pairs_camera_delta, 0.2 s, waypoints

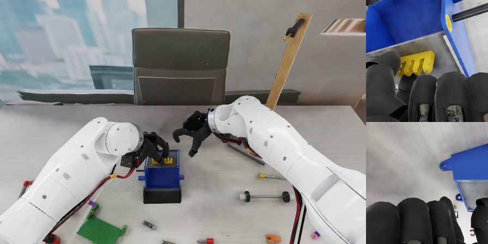R 20 78 759, -25 87 42, 57 48 -67, 62, tips -39 -108 199, -27 -188 202, -19 -117 104, -8 -115 99, 5 -116 88. L -62 126 736, 61 74 28, -9 -28 95, 11, tips -11 146 195, -8 159 187, -13 122 113, 1 121 103, 13 122 90. Camera 695, 0 -69 -73

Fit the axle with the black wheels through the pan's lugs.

R: position x=-1 y=+0 z=+0 rotation rx=+0.2 ry=-0.3 rz=-0.2 grip=+2 thumb thumb_x=+0 thumb_y=+0 thumb_z=+0 index index_x=+0 index_y=+0 index_z=+0 ring ring_x=+0 ring_y=+0 ring_z=+0 | L: position x=+0 y=+0 z=+0 rotation rx=+0.4 ry=+0.1 rz=+0.0 grip=+6 thumb thumb_x=-2 thumb_y=-2 thumb_z=+1 index index_x=-1 index_y=+2 index_z=+1
